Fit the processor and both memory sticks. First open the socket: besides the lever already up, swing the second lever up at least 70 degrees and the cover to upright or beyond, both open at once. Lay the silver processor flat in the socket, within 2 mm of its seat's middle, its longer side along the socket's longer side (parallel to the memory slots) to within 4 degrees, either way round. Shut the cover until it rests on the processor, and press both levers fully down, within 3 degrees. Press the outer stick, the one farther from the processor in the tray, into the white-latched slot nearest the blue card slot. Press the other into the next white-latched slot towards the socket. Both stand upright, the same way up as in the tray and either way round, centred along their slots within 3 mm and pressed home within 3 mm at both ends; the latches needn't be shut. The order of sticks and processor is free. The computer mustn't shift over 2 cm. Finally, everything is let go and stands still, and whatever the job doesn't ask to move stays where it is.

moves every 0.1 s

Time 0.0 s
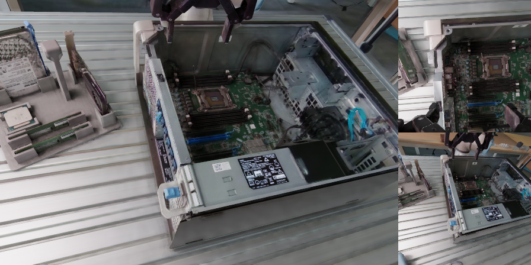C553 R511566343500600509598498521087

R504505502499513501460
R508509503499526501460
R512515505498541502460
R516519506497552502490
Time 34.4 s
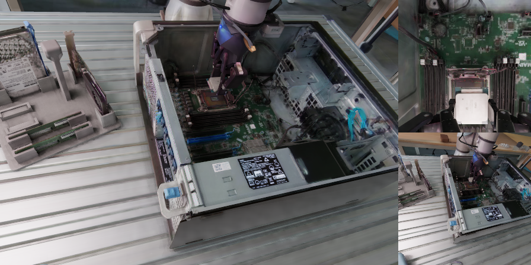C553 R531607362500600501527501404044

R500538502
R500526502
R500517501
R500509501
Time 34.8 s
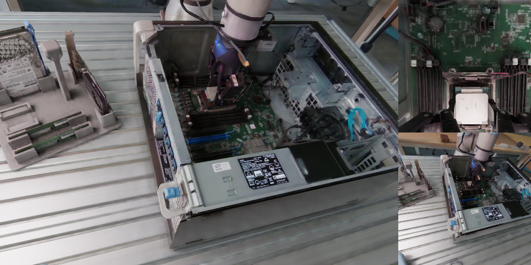C553 R531614362500600501527501404044

R500504501
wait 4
R500501499
R500503499
R500504499
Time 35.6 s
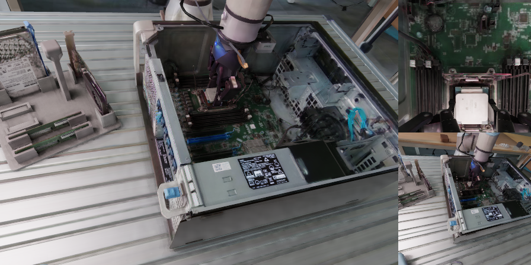C553 R531615362500600501527501404044

R500504499
R500504500
R500504500
R500503500
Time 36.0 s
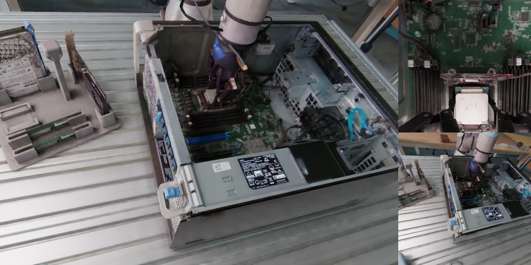C553 R531616362500600501527501404044

R500502500
hold
hold
hold
hold
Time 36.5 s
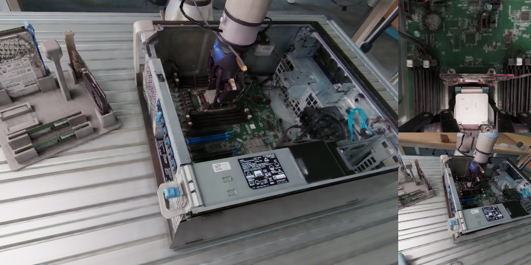C553 R531616362500600501527501404044

R500501500500500500514
R500501500500500500510
R500501500500500500510
R500500501500500500510
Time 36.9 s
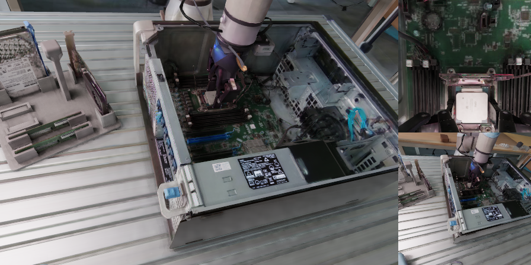C553 R531616362500600501527501404052

R500500500500500500506
hold
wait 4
R500494500
R501489500
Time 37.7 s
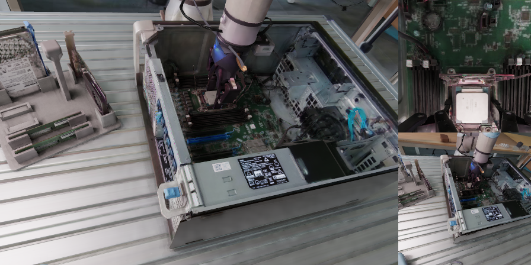C553 R531616362500600501527501404055

R501480500500500500470
R501473500500500500470
R501460500500500500470
R501450500
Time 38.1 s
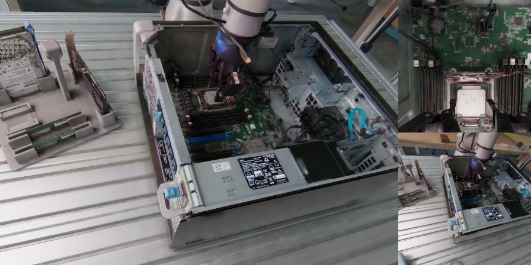C553 R531610362500600501527501404035

R505448501500500500482
R508450502
R517460505
R525470507
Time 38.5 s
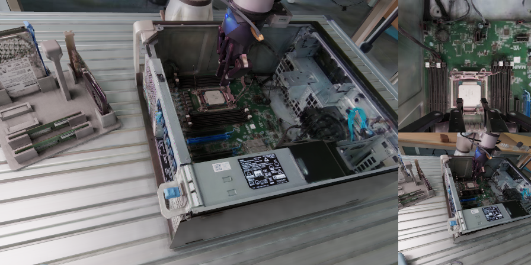C553 R533599362500600501527501404025

R537481511
R546489513
R548495514
R547498514
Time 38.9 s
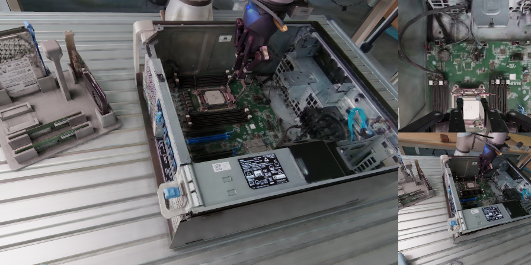C553 R543596365500600501527501404024

R536505511
R526512508
R511514503
R499516500
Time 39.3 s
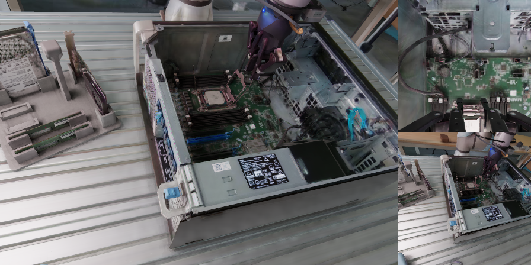C553 R550598367500600501527501404024

R488511497
R480506495
R474503493
R470501492
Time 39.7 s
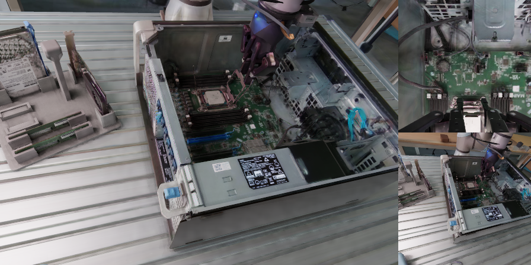C553 R546600366500600501527501404024

R468502491
R468504491
R469508492500500500523
R471511492500500500523
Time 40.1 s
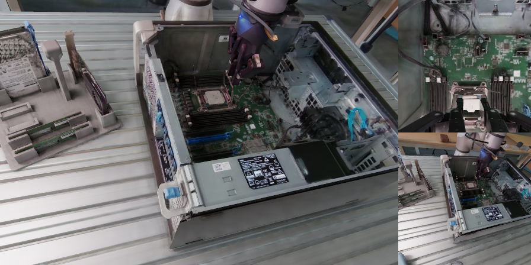C553 R538601364500600501527501404024

R473516493500500500523
R474519493500500499523
R477523494500500499511
R479525495
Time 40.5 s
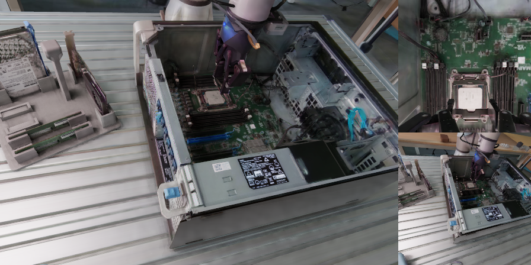C553 R532605362500600501527501404048

R482527496
R485528497
R490524498
R493520498
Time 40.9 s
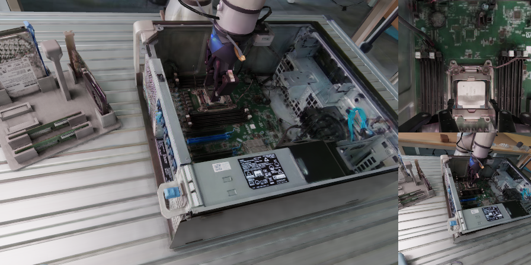C553 R528611361500600501527501404048

R496515499
R498512499
R499508500
R499505500
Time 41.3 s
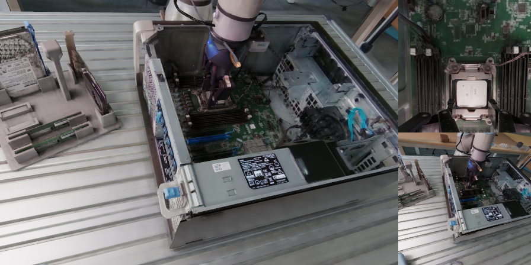C553 R527614361500600501527501404048

R500503500
hold
hold
hold
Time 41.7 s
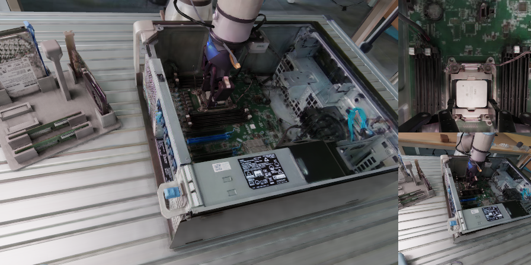C553 R527615361500600501527501404048

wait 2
R500493500
R499486500
R496471497500500500540
R493458492500500501540
R490453490500500501540
